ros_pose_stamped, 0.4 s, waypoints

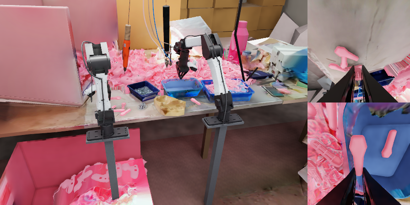R 436 -202 90, 16 4 -99, -99 -2 -16, 17. L 264 293 71, 13 -24 -96, 99 7 12, 17. Camera -950 274 727, 85 -18 -50, -20 -98 0
right_pose: {position: {x: 0.4365, y: -0.2016, z: 0.0902}, orientation: {x: -0.712, y: 0.697, z: -0.044, w: 0.072}}
right_gripper: {position: 0.0175}
left_pose: {position: {x: 0.2638, y: 0.2929, z: 0.0715}, orientation: {x: 0.679, y: 0.721, z: -0.043, w: 0.131}}
left_gripper: {position: 0.0172}

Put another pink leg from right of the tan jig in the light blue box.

right_pose: {position: {x: 0.4349, y: -0.2059, z: 0.0747}, orientation: {x: -0.706, y: 0.705, z: -0.031, w: 0.058}}
right_gripper: {position: 0.0000}
left_pose: {position: {x: 0.2643, y: 0.2929, z: 0.0718}, orientation: {x: 0.679, y: 0.721, z: -0.043, w: 0.131}}
left_gripper: {position: 0.0000}
